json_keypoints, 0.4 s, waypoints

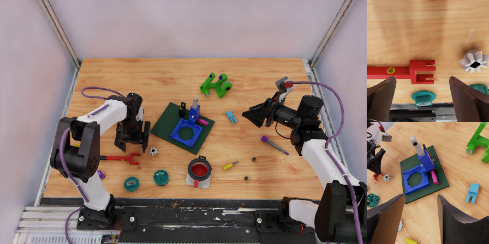R 322 -185 214, 60 78 -17, 68 -61 -40, 47. L 258 233 45, 1 -1 -100, -2 -100 0, 72. Camera -172 22 954, 52 2 -86, 1 -100 -2
{"right": {"points": [249.2, -277.9, 234.6, 299.0, -164.0, 227.4, 344.2, -205.0, 200.7]}, "left": {"points": [256.5, 234.1, 164.9, 256.8, 187.3, 45.1, 258.9, 279.7, 44.7]}}

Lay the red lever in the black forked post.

{"right": {"points": [248.9, -277.7, 234.6, 298.4, -163.5, 227.6, 344.3, -205.1, 200.4]}, "left": {"points": [254.9, 236.0, 139.4, 252.9, 189.5, 19.3, 255.4, 282.8, 19.5]}}
